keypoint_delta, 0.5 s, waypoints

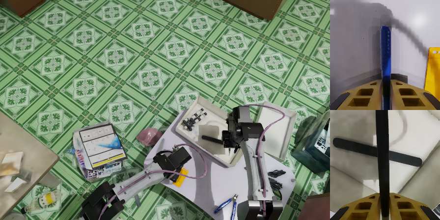R 274 948 294, 0 99 16, 100 1 -3, 8. L 22 1048 198, 9 98 17, 85 1 -52, 8. Camera 1321, 0 91 42, 100 0 0

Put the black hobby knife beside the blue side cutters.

R499500499514503480490497516 L500502498517500490483500510
